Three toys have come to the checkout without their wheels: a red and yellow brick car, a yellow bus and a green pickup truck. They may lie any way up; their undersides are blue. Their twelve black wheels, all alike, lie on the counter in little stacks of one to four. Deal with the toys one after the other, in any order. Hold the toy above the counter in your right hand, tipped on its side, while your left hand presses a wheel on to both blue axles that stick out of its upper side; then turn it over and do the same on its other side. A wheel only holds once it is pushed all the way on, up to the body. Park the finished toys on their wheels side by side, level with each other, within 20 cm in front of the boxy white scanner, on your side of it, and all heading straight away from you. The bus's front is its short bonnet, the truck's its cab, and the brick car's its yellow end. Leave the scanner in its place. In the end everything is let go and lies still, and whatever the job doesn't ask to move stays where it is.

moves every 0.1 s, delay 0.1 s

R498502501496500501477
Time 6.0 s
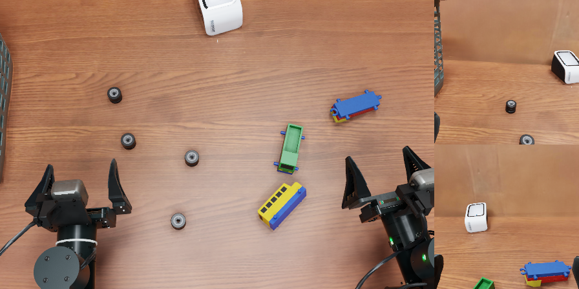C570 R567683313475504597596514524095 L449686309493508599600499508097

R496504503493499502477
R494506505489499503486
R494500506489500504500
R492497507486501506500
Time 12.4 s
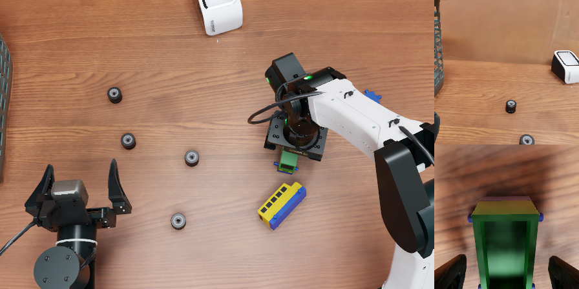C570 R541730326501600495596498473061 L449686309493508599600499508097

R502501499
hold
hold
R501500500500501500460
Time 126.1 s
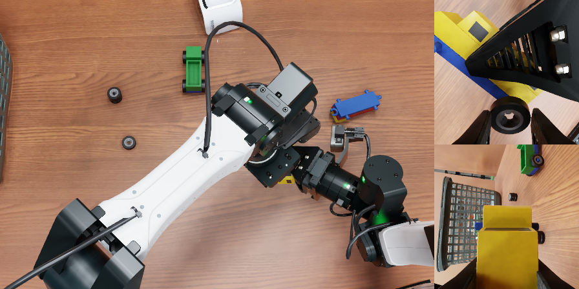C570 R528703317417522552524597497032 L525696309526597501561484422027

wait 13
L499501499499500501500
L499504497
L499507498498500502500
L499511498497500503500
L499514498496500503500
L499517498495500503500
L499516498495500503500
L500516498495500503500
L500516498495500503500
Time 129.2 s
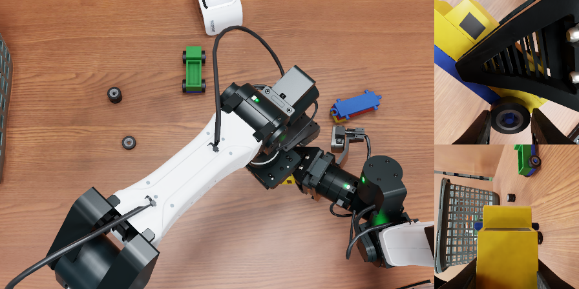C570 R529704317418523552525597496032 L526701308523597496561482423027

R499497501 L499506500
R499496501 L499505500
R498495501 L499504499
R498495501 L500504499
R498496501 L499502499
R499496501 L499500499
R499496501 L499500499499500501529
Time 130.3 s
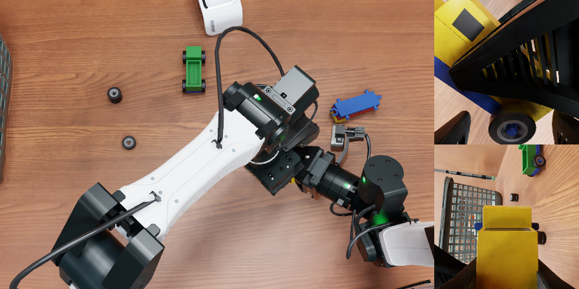C570 R528703318417521552523597498032 L526702308522597494561481423055

R501503500 L499497500
R501503500 L497490500
R501503500 L496483500
R501502500 L494472503
R501502500 L494464506503500498500
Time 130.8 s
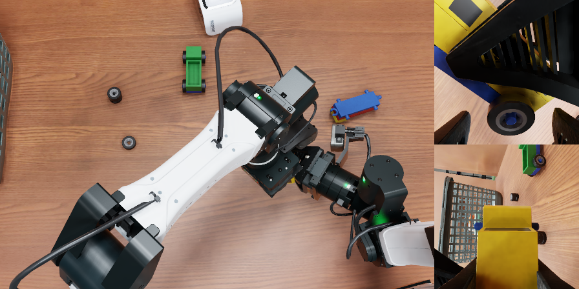C570 R528702317417521552523597498032 L524700307520598491562481424055

R501502500 L483468512504498499500
L471475519505495501500
L474481517505496501500
L472485519507496502500
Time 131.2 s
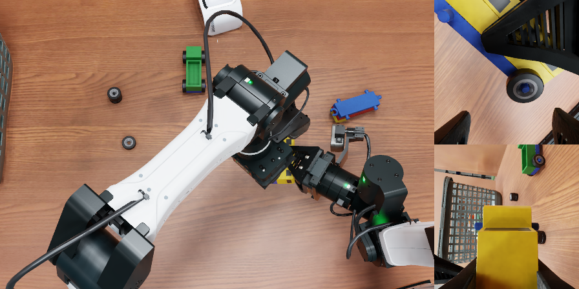C570 R528703317417522551523597497032 L517696309517598490566481427055

L468488520507495503500
L459492523507493505500
L458503521506493506495
L460514516505493507495
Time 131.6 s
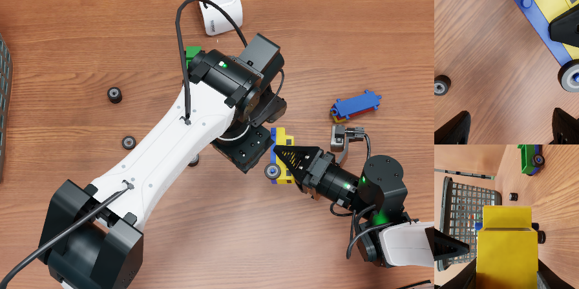C570 R528703317417522551523597497032 L508696316514599494571486431053

L462521514504494508494
L472513510504496506494
L474516510504496506495
L474523510503495507500
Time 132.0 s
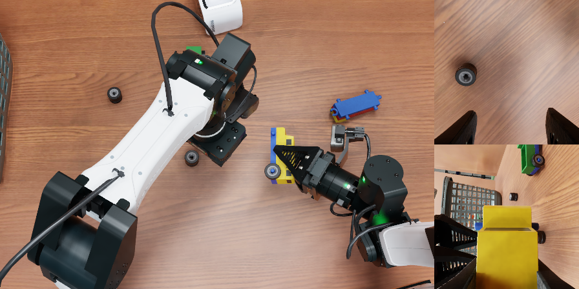C570 R528703317417522551523597497032 L500703319509599496575490435045

L471529510502494508500
L475523508501496507500
L479525505500496507500
L482525504500497506500
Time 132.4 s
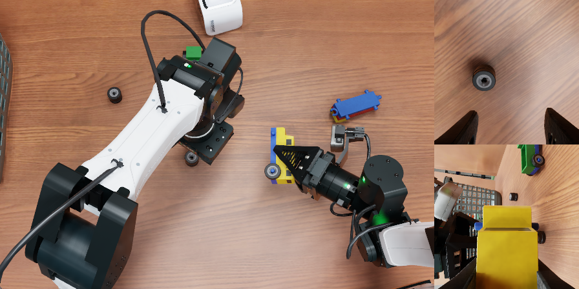C570 R528703317417522551523597497032 L495710321506600497579494438045

L483524503500497506500
L483522503500497506500
L485518502500497505500
L486513501500497504500
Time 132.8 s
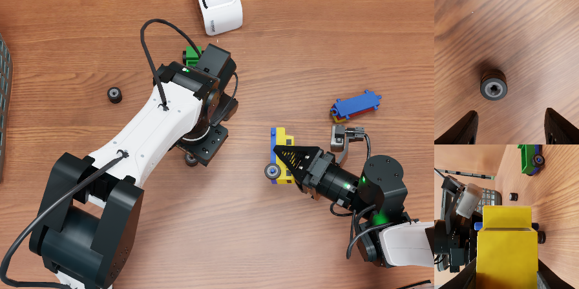C570 R528703317417522551523597497032 L493716323503600497580496440045

L488512501500498504500
L490512501500498504500
L490514500500498504500
L490514499500498504500
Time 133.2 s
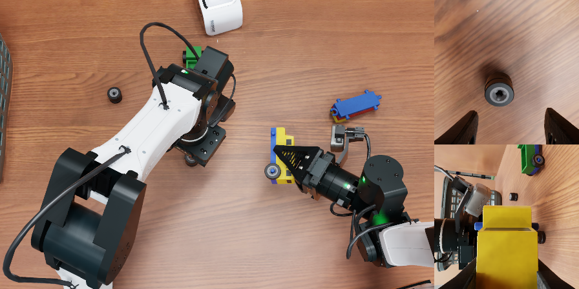C570 R528703317417522551523597497032 L492719323501600497580497441045

L490513499500498504500
L491510499500498503500
L491507499500498503500
L492505499500498503500
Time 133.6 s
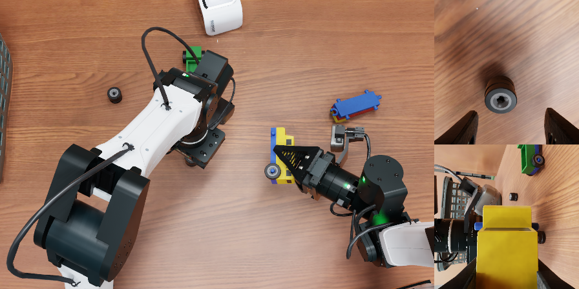C570 R528703317417522551523597497032 L491721323501600497580498441045

L492504500500498503500
L492504499500498503500
L492504500500498503500
L493504499500498502500
L495502500
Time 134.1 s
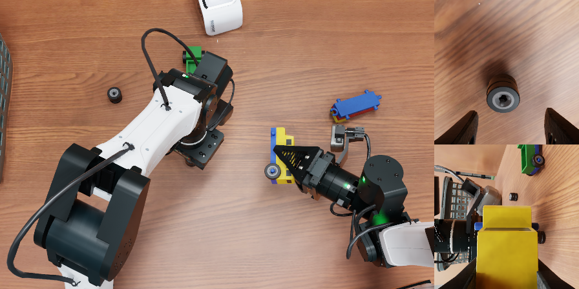C570 R528703317417522551524597497032 L490722323499600497581499441045

L497501500
hold
hold
hold
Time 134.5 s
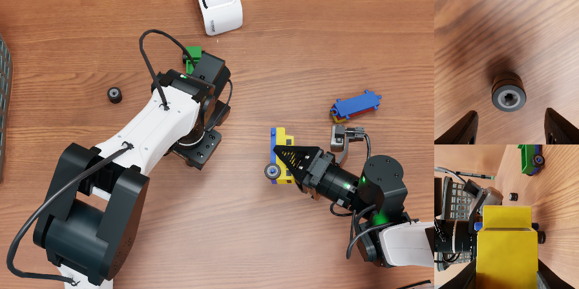C570 R528703317417522551524597497032 L489722323498600497581500442045

hold
L500504500
L500507500
L500509500
L500507499
L500508499
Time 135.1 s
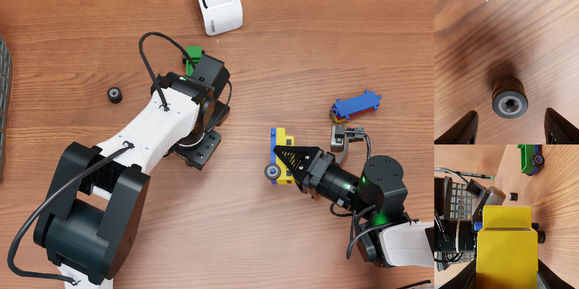C570 R528703317417522551524597497032 L489724323499600498582500442045

L500508499
L500510499
L500510499
L500507499
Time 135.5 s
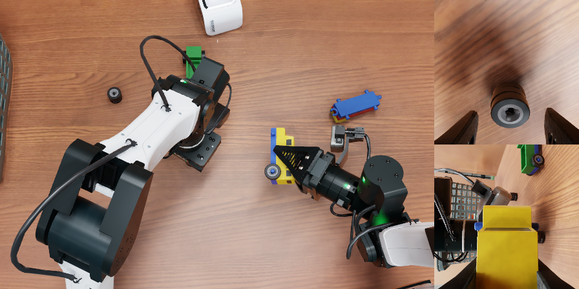C570 R528703317417522551524597497032 L489726323499600498582500442045

L500504499
hold
hold
L500501499499500500495
L500501499499500500495
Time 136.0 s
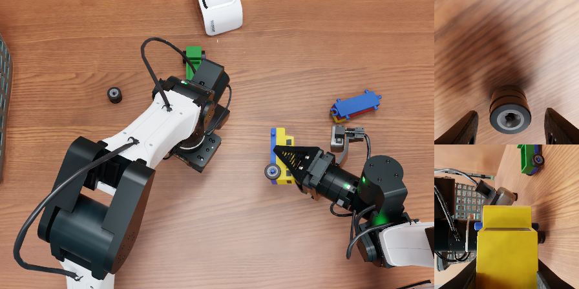C570 R528703317417522551524597497032 L489728323499600497582500442043

L500500500500500500494
L500499500500500500494
L500499500500500500494
L500499500500500500494
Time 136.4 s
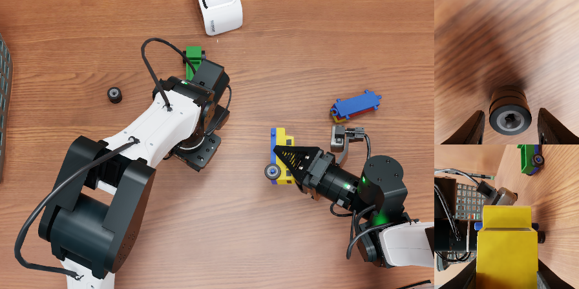C570 R528703317417522551524597497032 L489728323499600497582500442035

L500499500500500500494
L500499500500500500494
L500499500500500500494
L500499500500500500494
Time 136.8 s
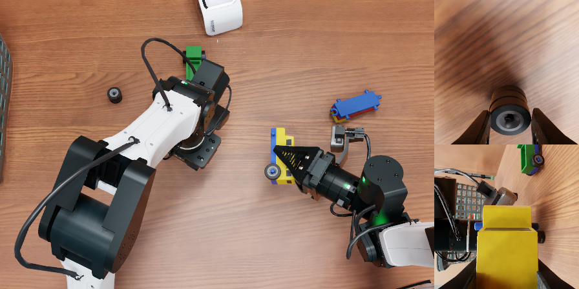C570 R528703317417522551524597497032 L489728323499600497582500442028

L500499500500500500495
L500499500500500500495
L503492506503500499507
L507484512506500497500
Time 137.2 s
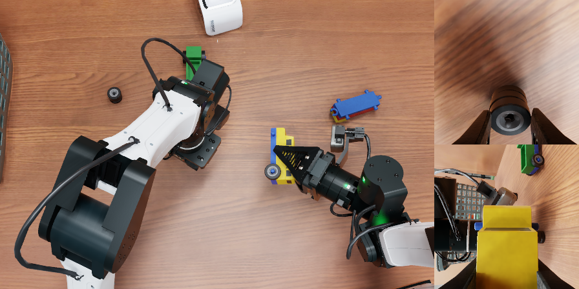C570 R528703317417522551524597497032 L489728323499600497582500442027

L510469506503498497500
L514454500501496497500
L530440503504493493500
L544432509508490488500
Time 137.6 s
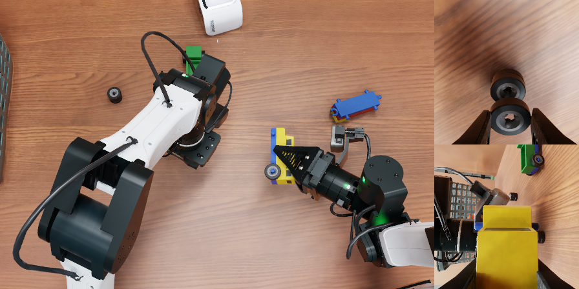C570 R528703317417522551524597497032 L489722321496600493583499445027

L555429510508488484500
L556429507506486483500
L558434504504485482500
L562439503503485482500
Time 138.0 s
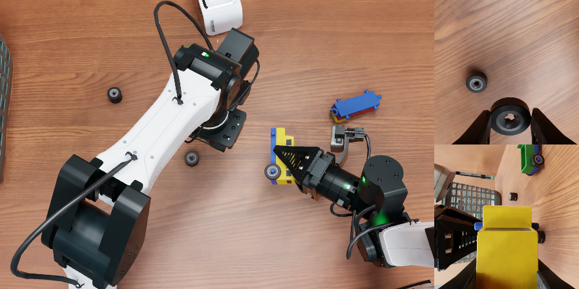C570 R528703317417522551524597497032 L503704324506600498588493454027

L555460500501488485500
L545482499498490488500
L533498497496493492500
L528500498497495494500
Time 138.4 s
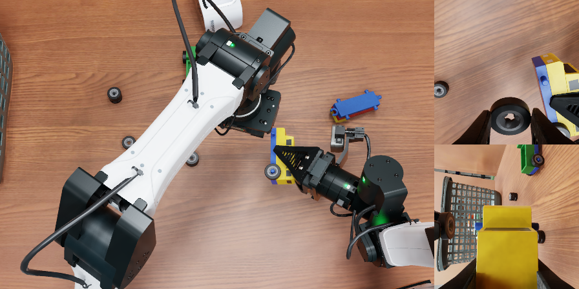C570 R528703317417522551524597497032 L518693324519598501592483465027

L527496500499497494500
L523493501500498494500
L519496501501499495500
L516499501501500495500
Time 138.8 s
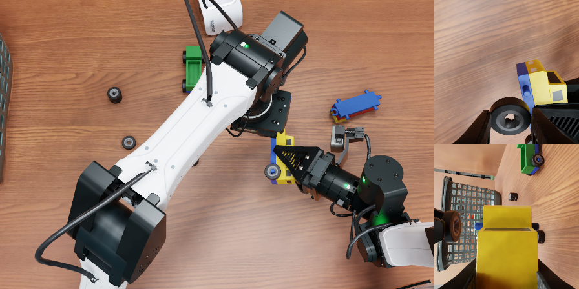C570 R528703317417522551524597497032 L522694324520598500593481469027

L515502500501501496500
L513505498500501497500
L512508496
L510508495
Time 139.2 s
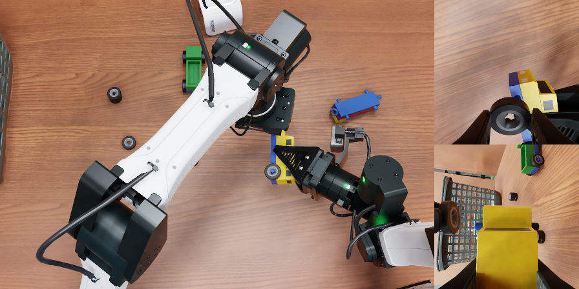C570 R528703317417522551524597497032 L524694326523597503593479469027

L508507494
L507505495
L507504495
L507503495
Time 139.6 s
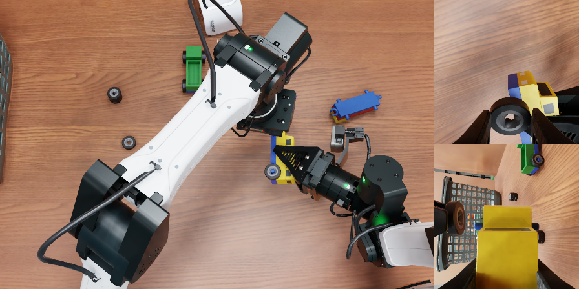C570 R528703317417522551524597497032 L524695325523597503593479470027

L507503495
L506502496
L504502497
L502501499
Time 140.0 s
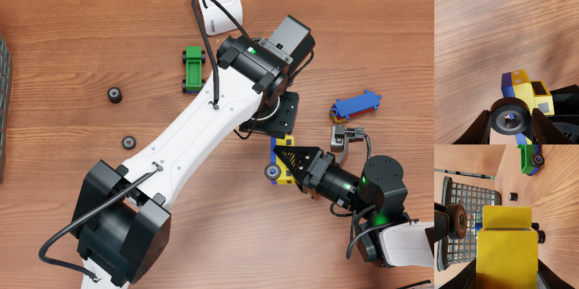C570 R528703317417522551524597497032 L526695324524597502592478469027

hold
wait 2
L501502499499500500500
L501503498498500500500
L501507498497500501500
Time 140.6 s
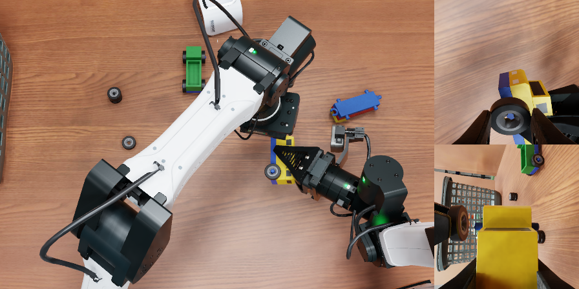C570 R528703317417522551524597497032 L526696324524597501592477469027

L500509499497500501500
L500507499
L500506499
L500506499498500501500
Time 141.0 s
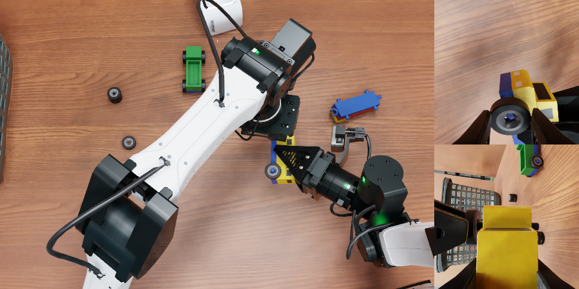C570 R529703318418522552524597497032 L527699324524597498592477469027

L500506499
L500507500
L501507500498500501500
L501508500
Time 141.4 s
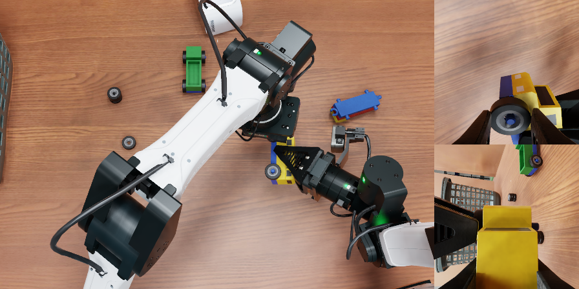C570 R529703317418522552524597496032 L527700324523597497592477470027

L501507500
R499498501 L500506500
R499497501 L499505500
R499498501 L500505500
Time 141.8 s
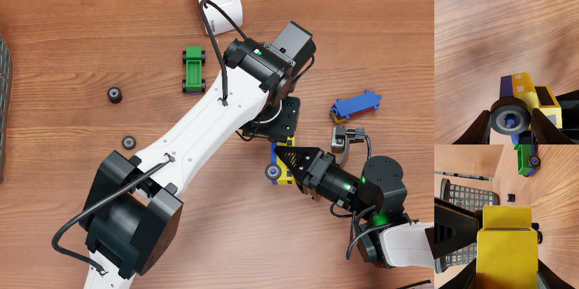C570 R529704317418523552524597495032 L527701324523597496592477470027

R499498501 L500505500
R499498501 L499505500
R499498501 L500505500
R499498501 L499505500
R498497500 L499505500
R498496501 L499503500
R499496501 L499503500
R499496501 L499503500
R499496501 L499501500
R499496501 L498499500
R499496501 L498499500499500501529
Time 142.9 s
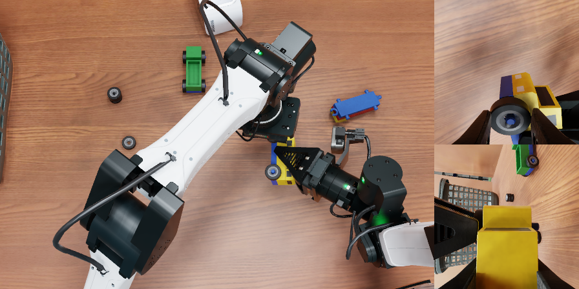C570 R529704317418523552524597495032 L527701324523597496592477470027

R499496500 L499499500499500501529
R499498501 L499498500499500500515
R499498500 L500497500
R499498500 L500497500
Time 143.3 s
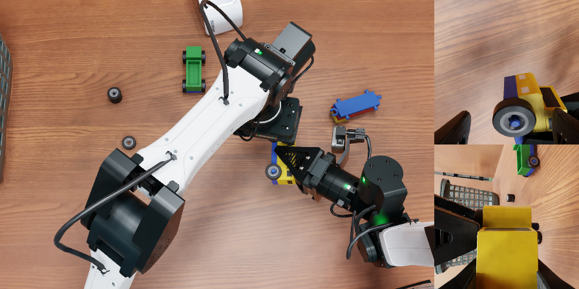C570 R529704317418523552524597495032 L527702324522597495593477470055

R499498500 L500497500
R499498500 L498490500
R499498500 L497483500
R499498501 L494473501
L492464503
R502503501 L480467504504503499500
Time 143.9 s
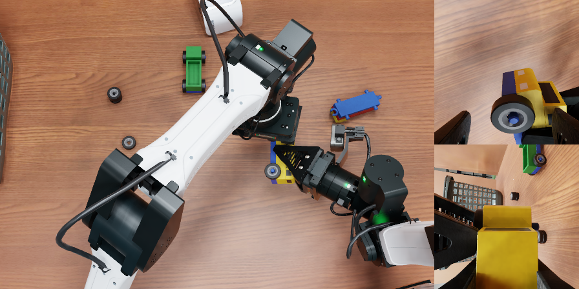C570 R528701318416520551523597500032 L525698322520598492593479471055

R503508500496502499490 L468471505506506500500
R503510500496503499490 L471475504506505500500
R503510500496503499490 L464474503507506501500
R504510500496503499490 L454474503509507503500
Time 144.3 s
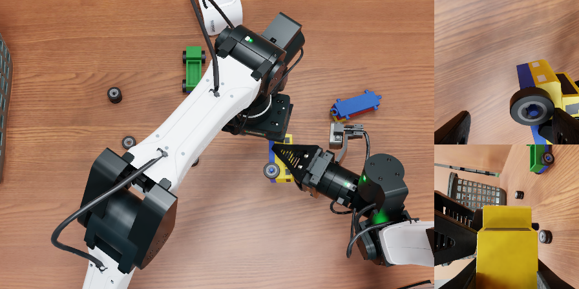C570 R527701317415519550522597501032 L521698322519598490592478467055

R505510500496503499490 L442476505510508505500
R505509500496503499490 L450478509510505505500
R503508498502500496490 L459486506510507505500
R502507497508498492490 L462494502509509505500
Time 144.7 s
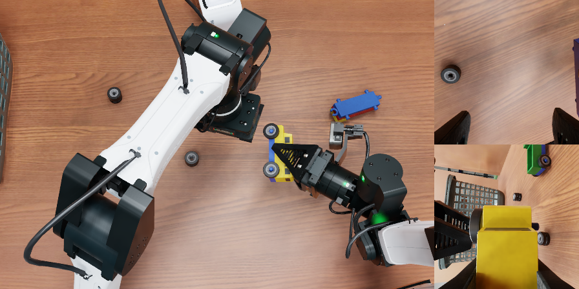C570 R527702318417520551523597500032 L507698323513599491592484463055

R501505497514496488490 L458500502509510505500
R501502497513496490490 L465493505509508503500
R501501497521494485490 L472498505509508503500
R500500497530492480490 L479506506510508503500
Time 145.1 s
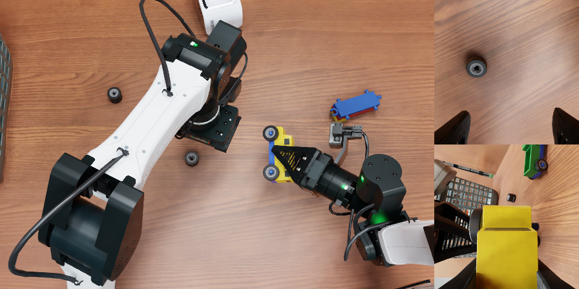C570 R528703318417522552533594512032 L497705322507599491589490456055

R500500497537490475490 L477515504508508504500
R500500497529492480490 L479505504507506504500
R500501497535491476490 L481506505507506503500
R500500497542489471490 L484512507507506503500
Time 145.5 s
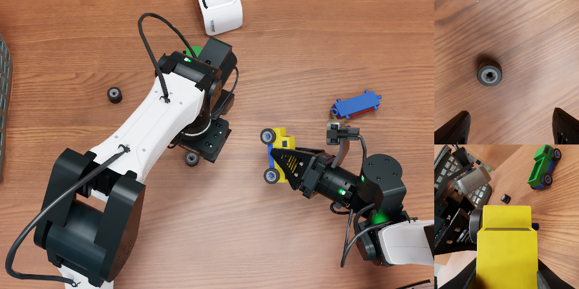C570 R528704318418523552547579539032 L493714322503600492587494450055

R500501497539490473490 L485510505506505503500
R500500497545488469490 L486507505505504503500
R500500497551487465490 L488507506504504503500
R500500497559485460490 L489507506503503503500
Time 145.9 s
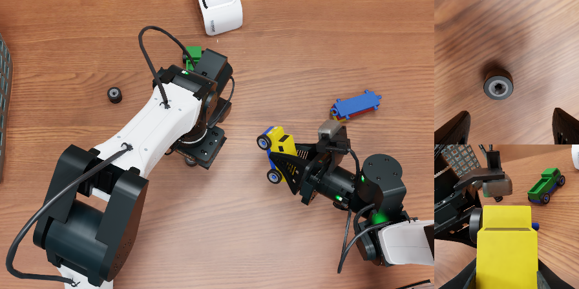C570 R529705319419524554558543569032 L491720322501600495584497446055

R500500497562484457490 L490507505503503502500
R500500497564483455490 L491506505503502502500
R500500497565483455490 L491505506503502502500
R499498498564483457490 L492505506503501502500
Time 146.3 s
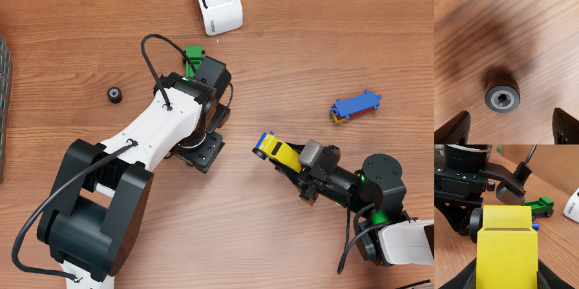C570 R531706320421525555546465582032 L490726322499600495583499444055

R499496498559484461490 L493504506503501501500
R499496498550487468490 L493501505
R499496498544488472490 L495499505
R499497498540489474490 L496499505502502500500
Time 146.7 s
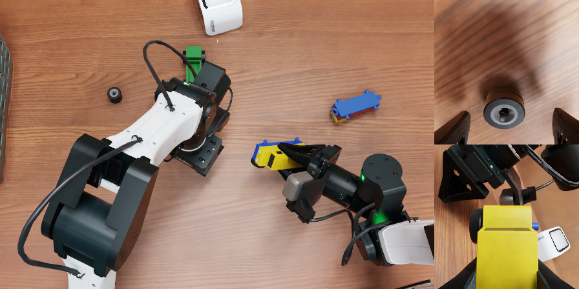C570 R531704322421522557515417554032 L490730322498600495583499444055

R499500497538489474490 L498499504
R499500497533491477490 L499498503
R499499497531491479490 L499495504
R499499497531491479490 L498493505
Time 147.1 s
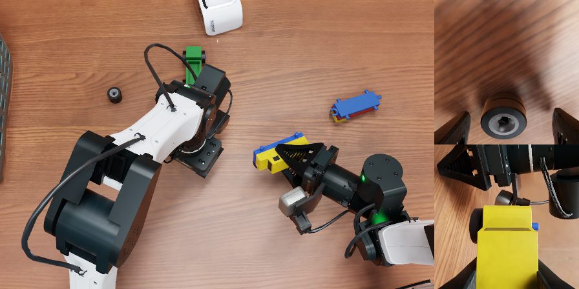C570 R531703322421521557491403523032 L490731321498600495582499443055

R499499497523493485490 L498493505503501499500
R499499497514495490490 L498492505503501499500
R499499497507496495490 L498492505
R499499496504497498490 L499492505
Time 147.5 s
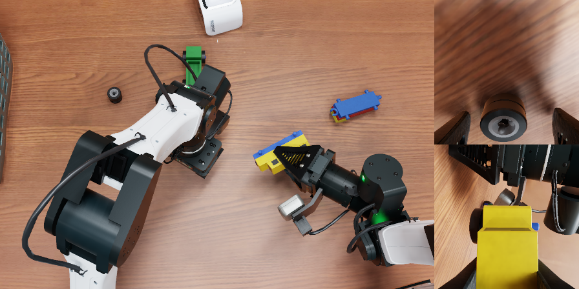C570 R531703322421521557478403506032 L490732321498600495582499443055

R498496497503498500490 L499492505
R498497497 L499492504
R499498497 L499492504
R499498497 L499492504
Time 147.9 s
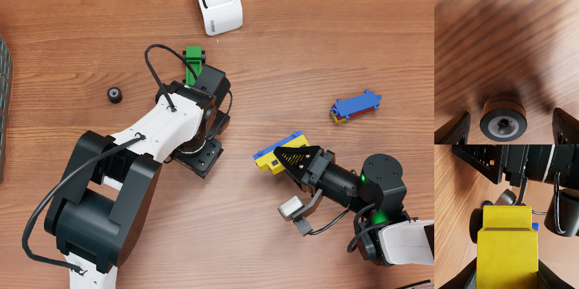C570 R531703322421521557477403503032 L490732322498600495581499442055

R499499497 L499494504
R499499497 L499497502
R499498498
hold
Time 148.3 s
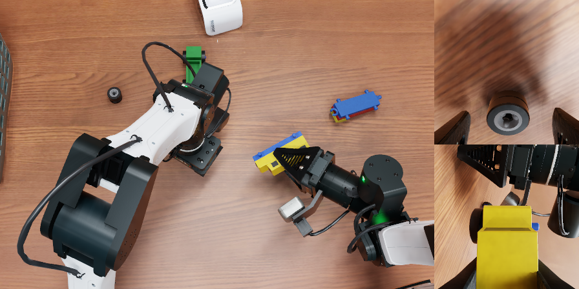C570 R531703321420520556477403503032 L489730322499600497582499442055

hold
hold
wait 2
L501500500500500500495
L500500500500500500495
